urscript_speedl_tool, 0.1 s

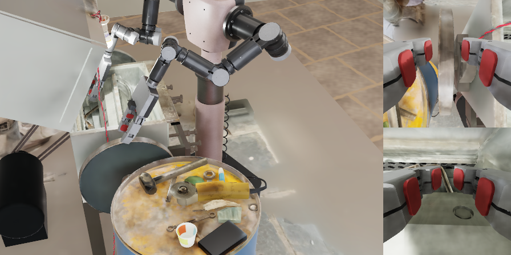R -529 1405 2077, -40 91 -7, -23 -2 97, 24. L -282 1237 1548, -47 87 -11, -25 -1 97, 59. Base. Head -10 60. Camera 1378, 0 61 79, 100 0 0

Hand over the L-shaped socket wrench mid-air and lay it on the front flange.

speedl(in_tool([-0.007, -0.007, 0.063, 0.01, 0.02, 0.00]), a=5) # right
rq_move(197) # right
speedl(in_tool([-0.002, 0.004, 0.059, 0.00, 0.00, 0.00]), a=5) # left
rq_move(114) # left
set_base([0.000, 0.000, 0.00])
set_head([0.00, 0.00])
